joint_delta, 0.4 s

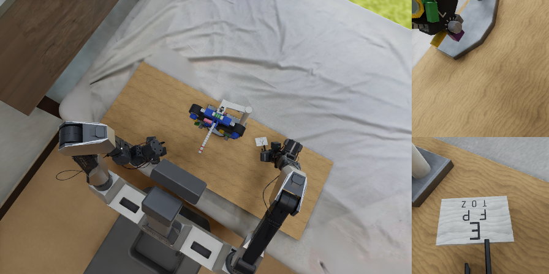R joints 3 130 -84 9 23 -28, 464 -240 78, 25 42 -87, 60 -78 -20, 17. L joints -47 90 -15 -31 29 23, 233 180 180, 56 -14 -82, -72 -58 -39, 21. Camera 148 -81 1229, 20 11 -97, 49 -87 0

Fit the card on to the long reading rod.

R542437659487609540483 L362710386379591727499
